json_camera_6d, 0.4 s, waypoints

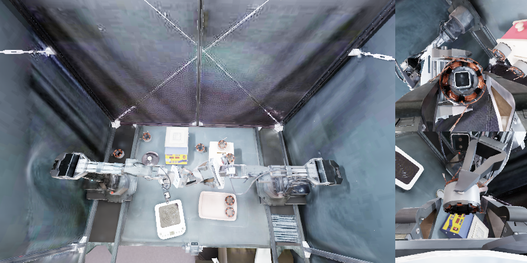R 3 209 838, -89 17 42, -33 -88 -34, 65. L -5 213 832, 89 23 39, -34 -23 91, 57. Camera 1151, 1 -44 -90
{"right": {"position": [0.003, 0.209, 0.838], "rotation": [-0.313, 0.444, -0.840, -0.326, -0.880, -0.344], "gripper": 0.065}, "left": {"position": [-0.005, 0.213, 0.832], "rotation": [-0.296, 0.947, 0.125, -0.339, -0.226, 0.913], "gripper": 0.057}}

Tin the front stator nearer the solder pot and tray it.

{"right": {"position": [0.002, 0.208, 0.835], "rotation": [-0.313, 0.435, -0.845, -0.324, -0.885, -0.335], "gripper": 0.044}, "left": {"position": [-0.004, 0.212, 0.831], "rotation": [-0.292, 0.948, 0.126, -0.340, -0.225, 0.913], "gripper": 0.044}}
